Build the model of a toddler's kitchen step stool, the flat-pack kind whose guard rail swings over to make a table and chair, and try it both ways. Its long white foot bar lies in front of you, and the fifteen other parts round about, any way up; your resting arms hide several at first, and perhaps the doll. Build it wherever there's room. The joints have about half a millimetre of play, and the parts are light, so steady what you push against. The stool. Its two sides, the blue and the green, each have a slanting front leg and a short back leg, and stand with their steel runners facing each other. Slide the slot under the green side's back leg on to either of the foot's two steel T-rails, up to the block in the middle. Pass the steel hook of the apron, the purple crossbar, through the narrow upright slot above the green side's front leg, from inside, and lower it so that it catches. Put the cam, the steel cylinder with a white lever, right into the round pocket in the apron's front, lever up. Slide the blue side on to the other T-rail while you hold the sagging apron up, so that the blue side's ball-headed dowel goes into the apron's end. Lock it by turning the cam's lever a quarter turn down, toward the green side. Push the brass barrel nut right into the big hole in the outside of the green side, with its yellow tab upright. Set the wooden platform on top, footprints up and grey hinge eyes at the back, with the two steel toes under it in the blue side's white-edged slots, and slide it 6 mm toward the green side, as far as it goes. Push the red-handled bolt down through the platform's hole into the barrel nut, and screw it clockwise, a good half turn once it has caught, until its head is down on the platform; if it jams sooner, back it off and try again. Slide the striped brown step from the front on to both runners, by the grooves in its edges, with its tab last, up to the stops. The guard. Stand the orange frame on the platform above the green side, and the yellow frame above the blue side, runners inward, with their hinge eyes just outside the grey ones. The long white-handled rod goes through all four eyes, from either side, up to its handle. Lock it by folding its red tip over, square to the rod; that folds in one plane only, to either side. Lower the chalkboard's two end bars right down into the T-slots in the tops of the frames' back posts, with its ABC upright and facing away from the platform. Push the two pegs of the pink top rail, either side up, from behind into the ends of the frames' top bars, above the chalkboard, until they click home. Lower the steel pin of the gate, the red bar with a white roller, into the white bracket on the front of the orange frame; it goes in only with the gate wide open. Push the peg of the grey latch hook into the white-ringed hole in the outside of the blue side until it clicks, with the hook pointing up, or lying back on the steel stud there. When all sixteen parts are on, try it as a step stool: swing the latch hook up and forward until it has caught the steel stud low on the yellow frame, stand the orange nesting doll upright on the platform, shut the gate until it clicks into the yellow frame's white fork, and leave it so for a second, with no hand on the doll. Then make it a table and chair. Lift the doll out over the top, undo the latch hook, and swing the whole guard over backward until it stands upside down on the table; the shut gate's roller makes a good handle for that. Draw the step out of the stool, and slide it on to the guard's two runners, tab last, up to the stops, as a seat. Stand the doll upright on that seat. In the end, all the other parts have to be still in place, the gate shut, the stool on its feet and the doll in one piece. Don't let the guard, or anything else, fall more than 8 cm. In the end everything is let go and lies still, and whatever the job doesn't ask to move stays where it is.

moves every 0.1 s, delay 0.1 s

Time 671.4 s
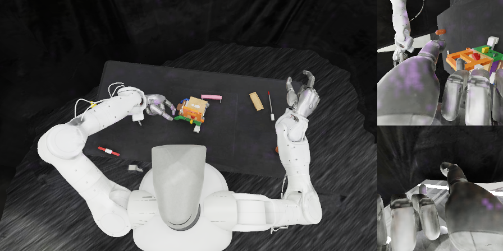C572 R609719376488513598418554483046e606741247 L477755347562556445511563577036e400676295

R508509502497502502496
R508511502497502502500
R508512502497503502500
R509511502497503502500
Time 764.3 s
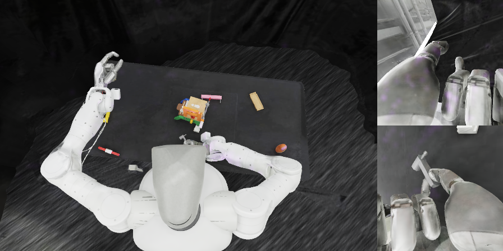C572 R494810328456555571585501552005e594742279 L419726404579485559444518581027e378722282

R501495502501499499498
R501489505503499499498
R501488506504499499498
R501489505504499498498
R502488506505499498498e503501496
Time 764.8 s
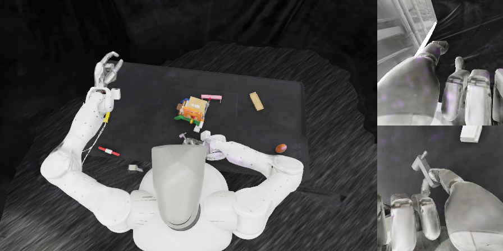C572 R494806330456553573585497553005e595741279 L419726404579485559444518581027e378722282

R502487506505499499498e503501495
R501489505504498499498
R501488506504498499498
R501487506505499499498
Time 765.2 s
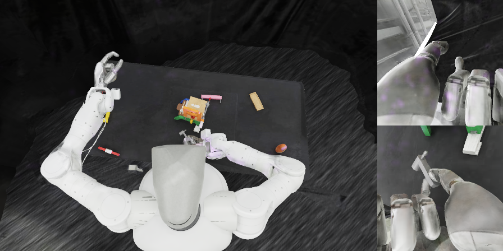C572 R494801332455549575583492555005e596740278 L419726404579485559444518581027e378722282

R501488505505499498498
R501489506505499498498
R502488507505498499498e502500497
R502488507505498499498e502501497
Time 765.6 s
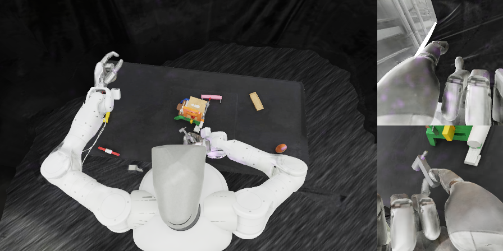C572 R495796335455544578582486555005e597738279 L419726404579485559444518581027e378722282

R501489506505498498498
R501488506505498498498
R501488507506498498498
R501492505504499499498
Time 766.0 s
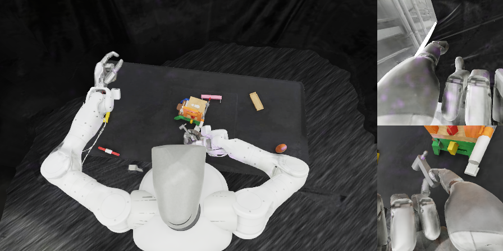C572 R495790337454539580580480556005e598737279 L419726404579485559444518581027e378722282

R501491504504499499498
R501489506505498498498
R501488507506498498498
R501488507507498498498
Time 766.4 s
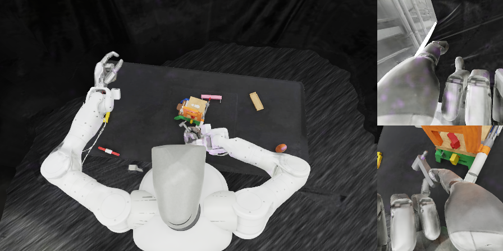C572 R495786340453535581578474557005e598736279 L419726404579485559444518581027e378722282

R501488507506498498498
R501491506505498498498
R501491506505498498498
R501489507506498498498
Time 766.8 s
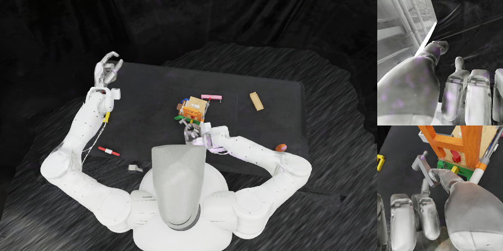C572 R496781343451529582575466556005e599734280 L419726404579485559444518581027e378722282

R501488507507497498498
R500488507507497498498
R500488507506497498498
R500493504504499499498
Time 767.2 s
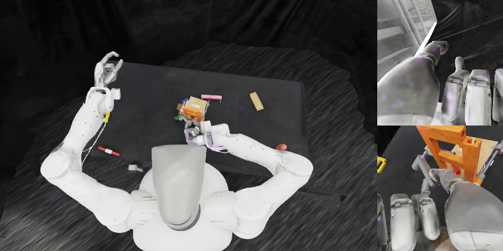C572 R496777345449523583572459556005e599733281 L419726404579485559444518581028e378722282

R500492504504499499498
R500490506506497498498
R501488507507497497498
R501488507507497497498
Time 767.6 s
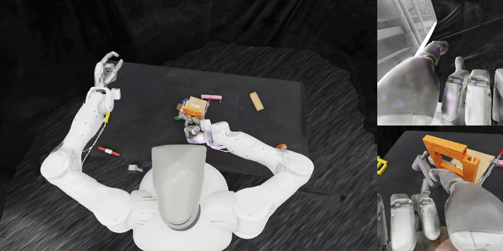C572 R496773348447518583569453554005e599731281 L419726404579485559444518581028e378722282

R500489506506497498498
R500489506506497498498
R500489506507497497498
R500488507508497497498
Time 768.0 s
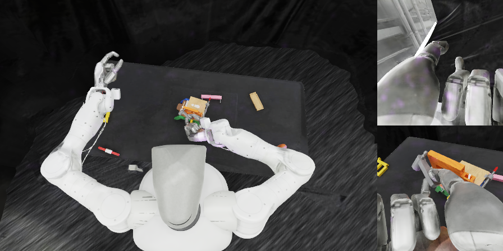C572 R496768350444512582565445552005e599730282 L419726404579485559444518581028e378722282

R500488507508496498498
R500492504505497499498
R500492504505498498498
R499489506507497497498
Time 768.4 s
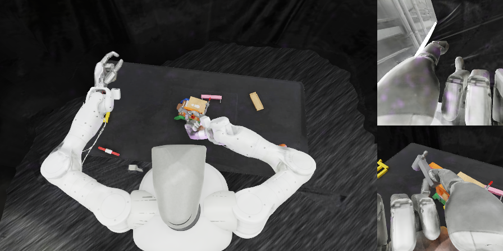C572 R496763353441506580561438549005e599728283 L419726404579485559444518581028e378722282

R499487507508496496498
R500488506508496497498
R500489506508496497498
R500489506508496496498e500489505
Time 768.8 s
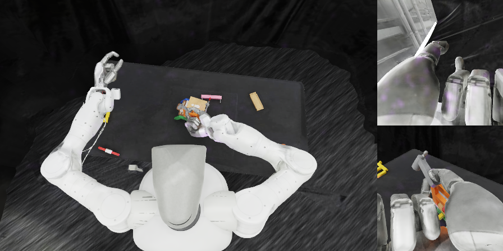C572 R496758355437500577555429545005e599726284 L419726404579485559444518581028e378722282

R499488506509495496498e500487506
R499490505507496497498
R499491505507496496498
R499490506509495495498
